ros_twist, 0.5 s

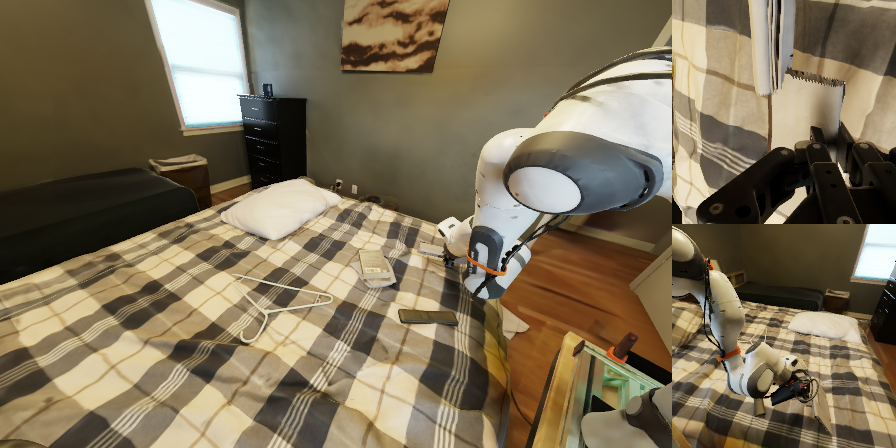R 489 -292 117, 33 -55 -77, -41 65 -64, 14. Camera 262 488 641, 65 -56 -52, -63 -77 6

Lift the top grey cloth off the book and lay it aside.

twist: {linear: {x: -0.029, y: 0.047, z: -0.080}, angular: {x: 0.00, y: 0.00, z: 0.00}}
gripper: {position: 0.000}
